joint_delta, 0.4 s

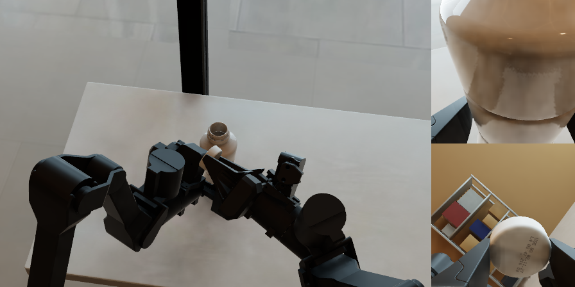R joints 37 72 20 66 -22 56, 248 17 305, 49 84 22, 64 -17 -75, 33. L joints -27 115 35 61 0 -1, 407 39 81, 84 -44 -33, -46 -89 1, 52. Camera -385 -87 1173, 61 10 -79, 15 -99 0

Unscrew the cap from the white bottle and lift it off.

R501515497531494512489 L503501501499500501484
